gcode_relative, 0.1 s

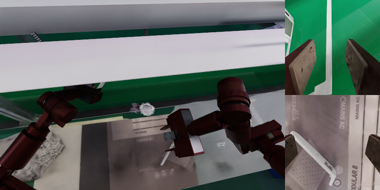R 327 -164 113, 0 34 -94, 100 0 0, 74. L 637 113 25, 52 -37 -77, -58 -82 0, 30. Base. Head -10 64. Camera 273 -14 655, 42 -15 -89, -17 -98 8

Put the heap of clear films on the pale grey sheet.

T1 G91 G1 X0.0 Y0.0 Z0.0 A0.0 B0.0 C0.0 S73.8
T2 G91 G1 X-0.2 Y0.9 Z5.7 A0.2 B-0.1 C-0.1 S29.4
